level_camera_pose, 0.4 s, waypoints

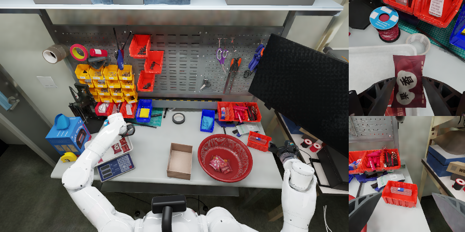R 589 860 558, 23 47 85, 97 0 -26, 77. L -368 963 727, -20 87 45, 91 -1 42, 39. Camera 1120, -1 74 67, 100 2 0
R647715389523547585597500474077 L408741432480587545591499542039

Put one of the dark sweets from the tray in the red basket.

R647715389523547585596500474077 L445739420495585552599498513000
